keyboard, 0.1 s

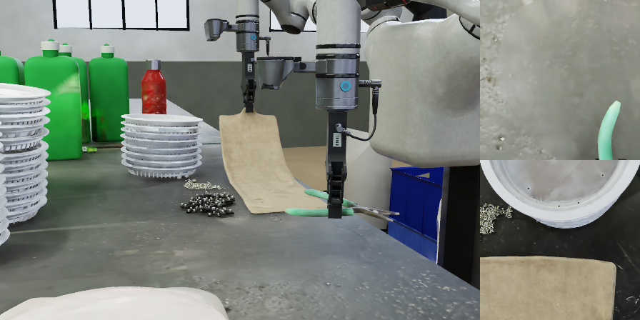R 21 106 1299, 1 100 -7, -17 7 98, 9. L 131 195 707, 0 100 0, 12 -1 99, 16. Camera 253, 0 18 98, 100 0 0

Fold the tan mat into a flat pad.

R> d2 r24 s6 k1 x9 L> x16
